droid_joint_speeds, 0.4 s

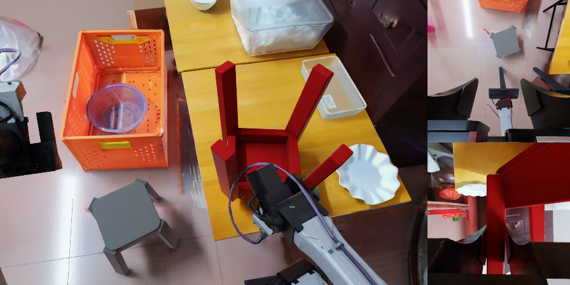R joints 19 56 36 -54 42 -109, 220 -301 152, 41 -56 -72, 84 54 6, 29. L joints 12 86 110 -87 6 9, 277 274 311, 46 -1 -89, 1 -100 2, 87. Camera -6 3 854, 46 -12 -88, -16 -99 5

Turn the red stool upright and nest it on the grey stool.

[0.18, 0.06, 0.40, -0.20, -0.40, 0.50, 1.00, -0.06, 0.03, 0.12, -0.03, 0.15, -0.27, 0.00]
